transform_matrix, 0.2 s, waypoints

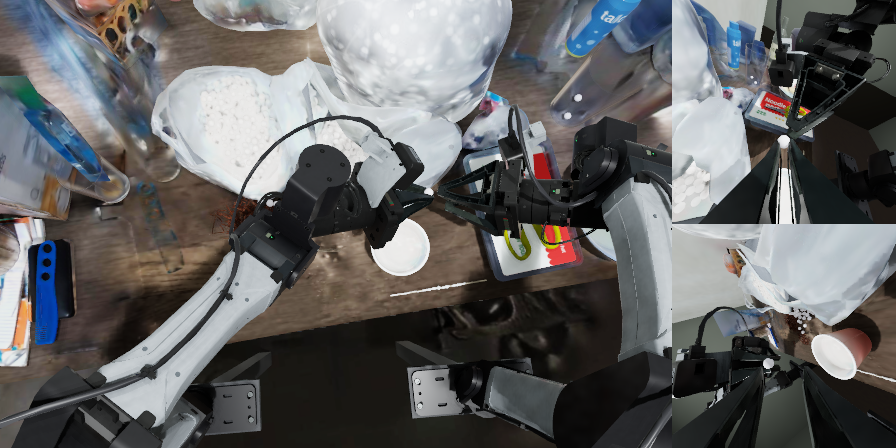R 284 -181 190, 23 86 -46, -30 -39 -87, 42. L 289 -140 190, 16 -93 -34, -88 -29 38, 10. Camera 148 -8 762, 19 -2 -98, -7 -100 1
right matrix: 0.926 -0.298 0.233 0.284 -0.340 -0.387 0.857 -0.181 -0.165 -0.873 -0.460 0.190; gripper: 0.042
left matrix: 0.456 -0.875 0.162 0.289 -0.234 -0.293 -0.927 -0.140 0.859 0.384 -0.338 0.190; gripper: 0.010

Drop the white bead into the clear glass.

right matrix: 0.927 -0.290 0.239 0.284 -0.340 -0.377 0.861 -0.180 -0.160 -0.880 -0.448 0.193; gripper: 0.043
left matrix: 0.477 -0.866 0.150 0.283 -0.247 -0.296 -0.922 -0.137 0.843 0.403 -0.356 0.178; gripper: 0.009
